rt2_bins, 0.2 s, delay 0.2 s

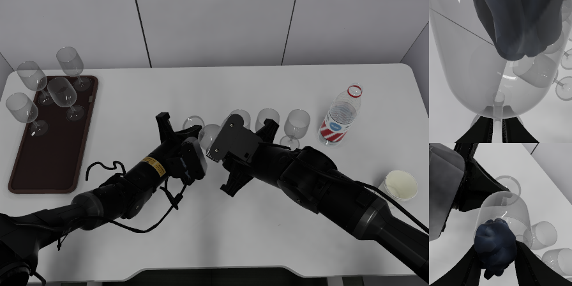R 305 -24 260, 55 43 -71, 78 -56 27, 27. L 380 41 191, 77 -55 -32, -53 -28 -80, 7. Camera -4 1 866, 47 0 -88, 0 -100 0

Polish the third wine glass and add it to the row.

0 120 119 142 127 128 128 255 128 128 128 128 128 128 255
